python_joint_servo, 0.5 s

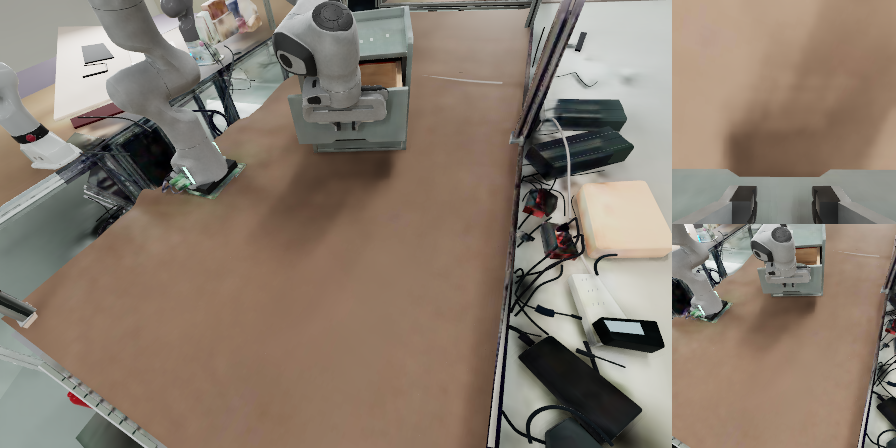R joints -16 13 20 -120 17 123 109, 545 78 246, -14 31 -94, -94 -33 3, 30. Camera 855 -542 645, -36 56 -75, 90 41 -12
arm.servo_j([-0.277, 0.227, 0.343, -2.086, 0.300, 2.152, 1.907])
arm.gripper.move(0.030)

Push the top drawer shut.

arm.servo_j([-0.148, 0.134, 0.456, -2.220, 0.389, 2.303, 2.092])
